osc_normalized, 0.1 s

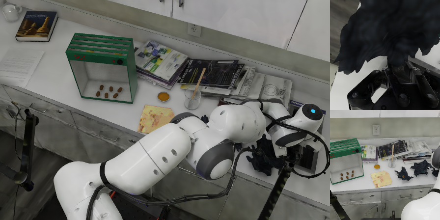R 668 -446 76, 13 -4 -99, 85 52 9, 34. Camera -135 -285 1227, 52 28 -80, 47 -88 0

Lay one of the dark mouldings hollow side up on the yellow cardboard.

[0.008, 0.082, 0.087, 0.000, 0.007, 0.003, 0.99]
